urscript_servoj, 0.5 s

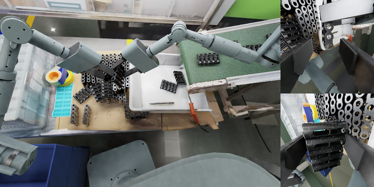R joints -7 50 18 -96 87 52 69, 576 -119 238, 17 65 -74, -33 -67 -66, 68. L joints -145 -103 127 -92 -48 97 -35, 543 -47 285, -16 -66 -73, -33 -66 67, 51. Base. Head -21 67. Camera 215 -20 792, 35 -25 -90, -33 -94 13
servoj([-0.1250, 0.8799, 0.3073, -1.6687, 1.5133, 0.9022, 1.2016]) # right
rq_move(58) # right
servoj([-2.5394, -1.7917, 2.2096, -1.6006, -0.8437, 1.7000, -0.6136]) # left
rq_move(106) # left
set_base([0.000, 0.000, 0.0000])
set_head([-0.3578, 1.1689])

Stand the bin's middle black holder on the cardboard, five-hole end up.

rq_move(107) # right
servoj([-2.5162, -1.7852, 2.3368, -1.5395, -0.8197, 1.5681, -0.6401]) # left
rq_move(122) # left
set_base([0.000, 0.000, 0.0003])
